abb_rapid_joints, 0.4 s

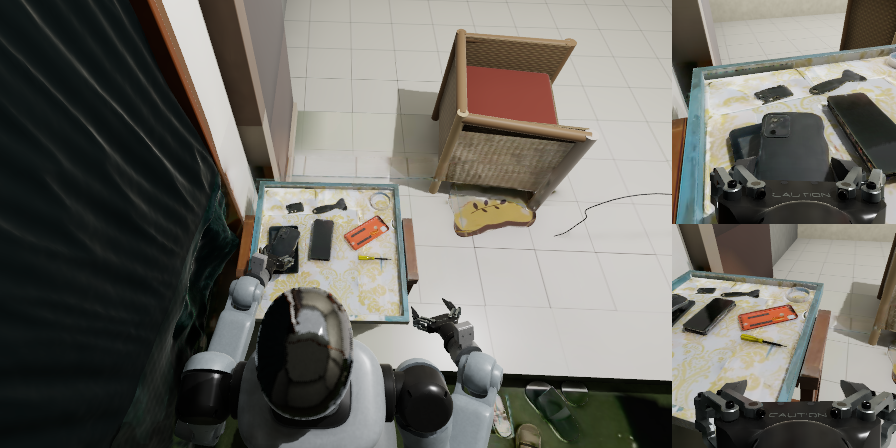R joints -108 81 73 136 13 -34 -47, 295 -315 169, 78 23 -58, 27 -96 -2, 101. L joints 66 -74 -22 -105 -11 38 6, 534 159 43, 79 -24 -56, -29 -96 0, 83. Camera -92 -42 1332, 49 1 -87, 2 -100 0
T_ROB_R: MoveAbsJ [-107.6,81.5,72.8,136.3,12.6,-34.2,-47.1], vmax, fine, tool0;
T_ROB_R: g_MoveTo 101.0;
T_ROB_L: MoveAbsJ [65.8,-74.0,-21.5,-104.7,-11.2,37.8,5.8], vmax, fine, tool0;
T_ROB_L: g_MoveTo 83.0;

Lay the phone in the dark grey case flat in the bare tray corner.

T_ROB_L: MoveAbsJ [65.8,-73.3,-20.8,-105.1,-11.2,37.6,6.9], vmax, fine, tool0;
T_ROB_L: g_MoveTo 41.8;
